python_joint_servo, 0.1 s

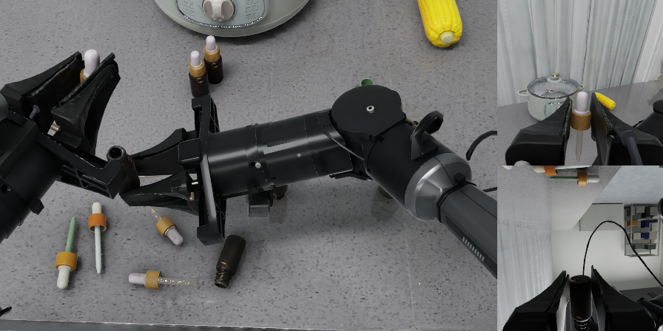R joints 28 111 -86 84 63 77, 307 112 159, -10 96 -25, -99 -11 0, 22. L joints -29 61 -52 -3 -4 -1, 326 125 295, 90 -44 -3, -44 -90 0, 18. Camera 11 -15 690, 51 4 -86, 3 -100 -2
right.servo_j([0.486, 1.937, -1.495, 1.469, 1.095, 1.344])
right.gripper.move(0.022)
left.servo_j([-0.509, 1.070, -0.906, -0.049, -0.072, -0.019])
left.gripper.move(0.018)

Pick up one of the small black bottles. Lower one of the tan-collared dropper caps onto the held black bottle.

right.gripper.move(0.011)
left.servo_j([-0.547, 1.051, -0.726, -0.068, -0.449, 0.000])
left.gripper.move(0.006)
